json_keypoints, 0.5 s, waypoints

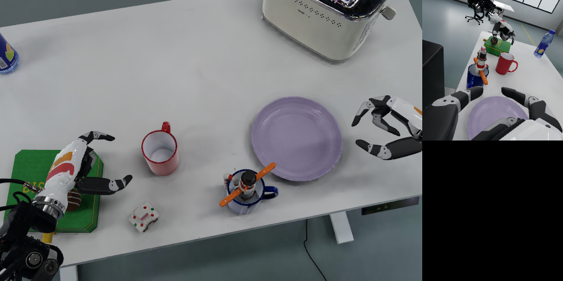R 403 -292 224, 0 97 -24, 96 7 27, 24, tips -8 108 204, -9 156 208, -16 119 145, -37 124 145, -55 128 144. L 463 139 131, 11 -82 -56, 98 18 -7, 81, tips -16 95 185, -15 200 188, 1 134 131, 21 141 129, 39 150 128. Camera 148 9 948, 37 -7 -93, -18 -98 0
{"right": {"points": [402.9, -407.9, 252.9, 381.9, -293.0, 217.7, 424.2, -290.1, 229.5], "thumb": [-7.7, 108.3, 203.8], "index": [-8.8, 156.3, 207.6], "middle": [-16.1, 118.9, 144.6], "ring": [-36.5, 123.5, 144.8], "little": [-54.9, 128.1, 144.2]}, "left": {"points": [449.3, 237.6, 197.8, 512.7, 148.2, 127.4, 413.3, 129.8, 134.2], "thumb": [-15.9, 95.4, 184.6], "index": [-14.9, 200.5, 187.8], "middle": [1.2, 134.2, 131.1], "ring": [20.7, 141.0, 129.5], "little": [38.6, 149.8, 128.2]}}

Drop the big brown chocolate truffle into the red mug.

{"right": {"points": [402.9, -408.0, 253.0, 379.4, -293.3, 217.2, 426.8, -290.0, 230.5], "thumb": [-7.7, 108.6, 203.8], "index": [-8.8, 156.1, 207.5], "middle": [-16.1, 119.0, 144.5]}, "left": {"points": [446.1, 304.1, 220.6, 482.7, 222.1, 128.9, 392.5, 219.1, 140.8], "thumb": [-16.0, 98.7, 185.1], "index": [-14.2, 196.9, 188.0]}}
